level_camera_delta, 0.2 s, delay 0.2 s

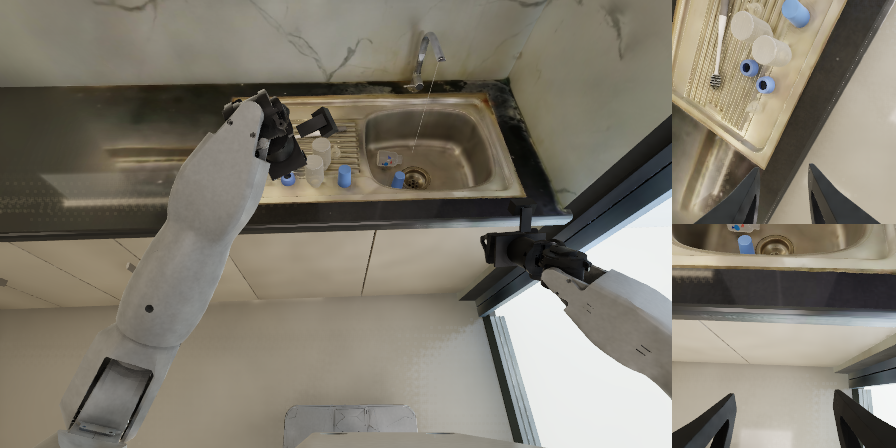R 370 676 346, -6 74 67, 100 0 9, 61. L -94 497 431, 5 88 47, 43 40 -81, 30. Base. Head 0 60. Camera 812, 0 87 49, 100 0 0

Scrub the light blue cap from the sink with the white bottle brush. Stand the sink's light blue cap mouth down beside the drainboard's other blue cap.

R500500500500500500501 L500500500500500500501 B519505501
